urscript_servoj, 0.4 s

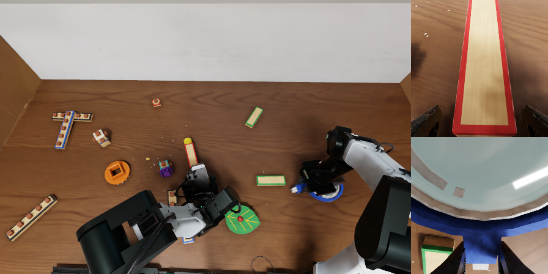R joints -14 105 65 -60 -13 59, 277 -285 41, -9 26 -96, -96 -27 2, 23. L joints -56 110 41 8 -55 -57, 310 57 23, 83 25 -50, 30 -95 1, 61. Camera 54 4 754, 49 3 -87, 3 -100 -2
servoj([-0.2362, 1.8331, 1.1393, -1.0389, -0.2260, 1.0269]) # right
rq_move(189) # right
servoj([-0.9740, 1.9201, 0.7116, 0.1394, -0.9578, -1.0027]) # left
rq_move(81) # left

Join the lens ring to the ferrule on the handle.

servoj([-0.2384, 1.8087, 1.1678, -1.0460, -0.2225, 1.0254]) # right
rq_move(255) # right
servoj([-0.9578, 1.9357, 0.7102, 0.1682, -0.9450, -0.9707]) # left
rq_move(78) # left
